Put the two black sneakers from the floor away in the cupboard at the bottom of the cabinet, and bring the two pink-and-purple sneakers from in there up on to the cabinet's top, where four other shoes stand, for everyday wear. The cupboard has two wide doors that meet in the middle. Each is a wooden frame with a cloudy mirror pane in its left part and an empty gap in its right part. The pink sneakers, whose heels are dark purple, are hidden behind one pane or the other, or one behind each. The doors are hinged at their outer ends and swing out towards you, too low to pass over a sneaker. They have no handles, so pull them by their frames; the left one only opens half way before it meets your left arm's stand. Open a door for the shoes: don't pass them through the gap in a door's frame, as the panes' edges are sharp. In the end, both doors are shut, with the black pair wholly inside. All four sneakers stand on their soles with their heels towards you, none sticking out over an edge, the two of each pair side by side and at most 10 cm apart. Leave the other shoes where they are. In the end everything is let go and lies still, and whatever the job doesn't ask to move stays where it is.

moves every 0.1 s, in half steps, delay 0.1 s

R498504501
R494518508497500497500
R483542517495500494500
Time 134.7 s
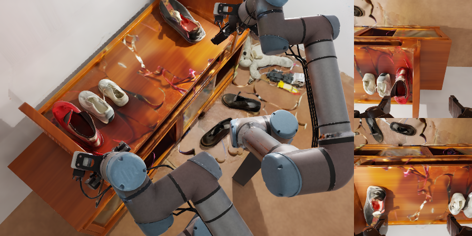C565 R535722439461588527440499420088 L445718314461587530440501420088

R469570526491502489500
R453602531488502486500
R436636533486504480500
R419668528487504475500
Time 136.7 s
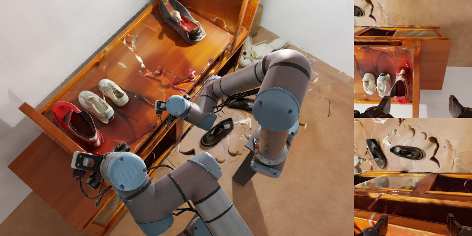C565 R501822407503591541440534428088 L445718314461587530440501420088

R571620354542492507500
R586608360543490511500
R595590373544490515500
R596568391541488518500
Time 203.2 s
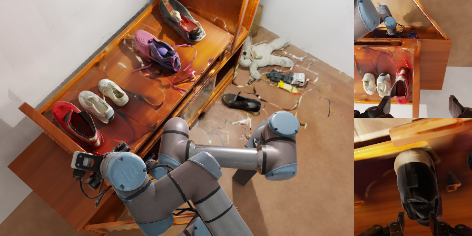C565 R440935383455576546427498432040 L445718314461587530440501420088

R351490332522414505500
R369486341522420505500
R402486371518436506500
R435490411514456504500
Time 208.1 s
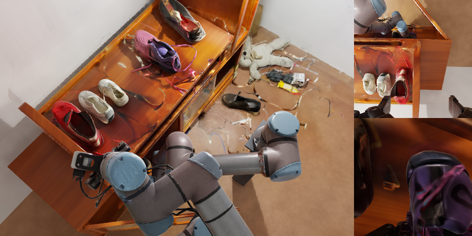C565 R411942358438574527468507405016 L445718314461587530440501420088

R499482498
R496486498
R494488500
R494490500
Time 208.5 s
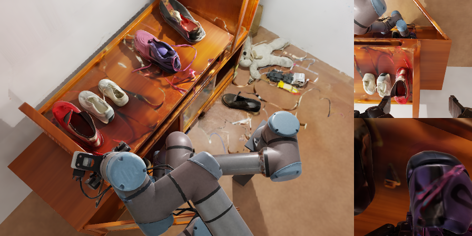C565 R412940357437573527468508406016 L445718314461587530440501420088

R494492500
R496494501
R497496500
hold
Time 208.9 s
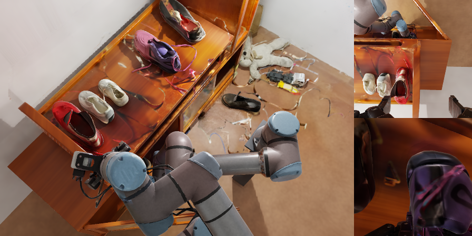C565 R411939357436572527468508406016 L445718314461587530440501420088

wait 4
R504502499
R510496494496502498490
R521490485493506495490
R533478475489510491490
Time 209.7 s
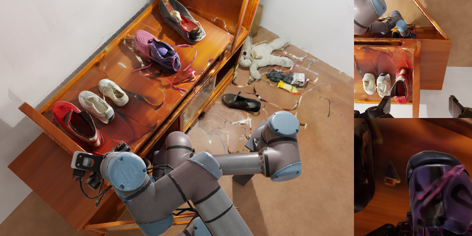C565 R412939357436572527468507406016 L445718314461587530440501420088

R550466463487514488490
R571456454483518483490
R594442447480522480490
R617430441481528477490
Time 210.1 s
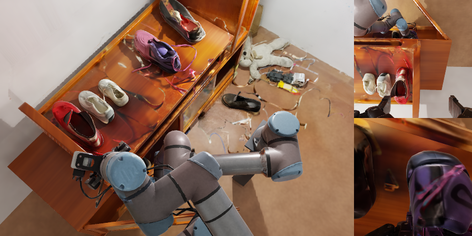C565 R417935353441577526463504407016 L445718314461587530440501420088

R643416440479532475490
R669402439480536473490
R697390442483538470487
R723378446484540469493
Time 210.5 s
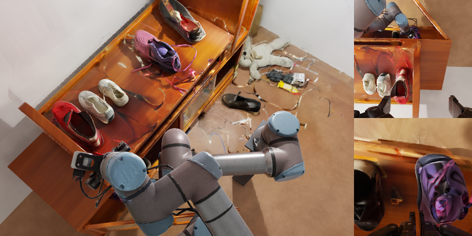C565 R433926346453584526452500412005 L445718314461587530440501420088

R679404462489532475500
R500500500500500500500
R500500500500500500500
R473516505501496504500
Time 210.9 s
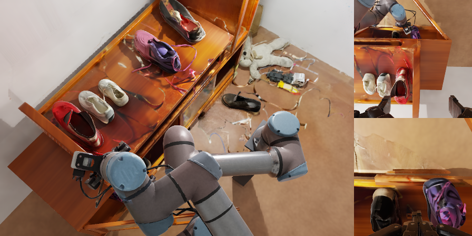C565 R451915341464589527442501418000 L445718314461587530440501420088

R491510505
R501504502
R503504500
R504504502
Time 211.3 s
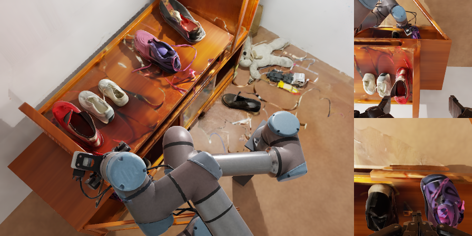C565 R448917341462589527444501417000 L445718314461587530440501420088

R494510502502498499540
R483516501503496500540
R471522503504494502540
R464524504507494502540
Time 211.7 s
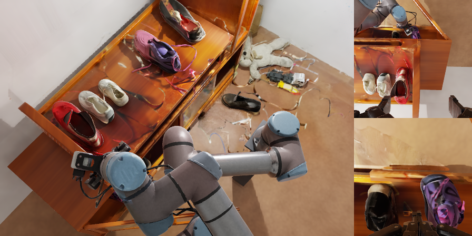C565 R447917341462588527444501417007 L445718314461587530440501420088

R460526505507492502527
R460528505507492502511
R469522503504494502500
R469522503504494502500
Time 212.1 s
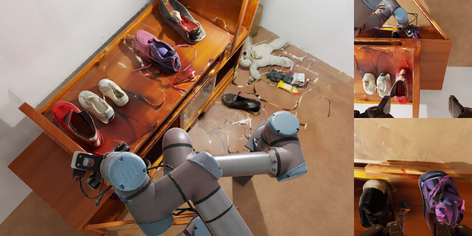C565 R443920342460587528446502416040 L445718314461587530440501420088

R467522504504494502500
R464524504505494503500
R461526504507494502500
R461526504507494502500
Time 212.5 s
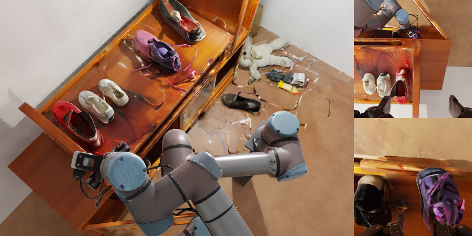C565 R439923342458586528448503414040 L445718314461587530440501420088

R463524502507494502500
R467522501505494503500
R470520502504494502500
R473518502504494502500
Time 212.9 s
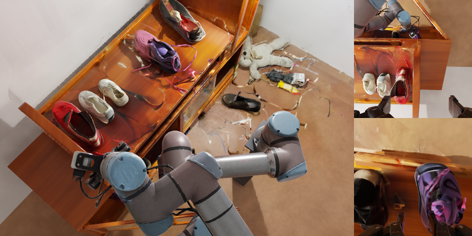C565 R434925343457585529450505413040 L445718314461587530440501420088

R476516502504494502500
R478516502504496502500
R480514504
R481512503503496500500
